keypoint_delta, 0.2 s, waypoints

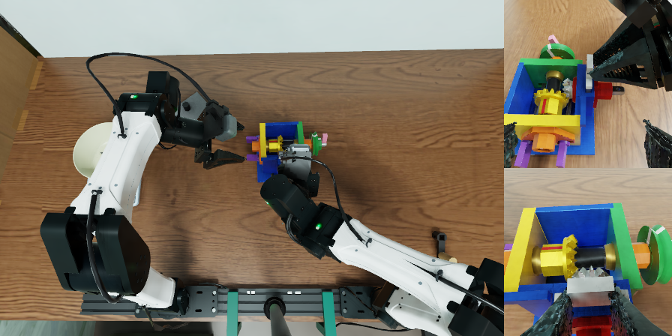R 66 646 249, -1 48 88, 100 -1 2, 23. L -54 576 268, 86 50 1, 3 -2 -100, 70. Camera 799, -4 94 34, 100 4 0

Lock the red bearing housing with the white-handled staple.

R502502500520507497474508497 L500500500500500496500500505
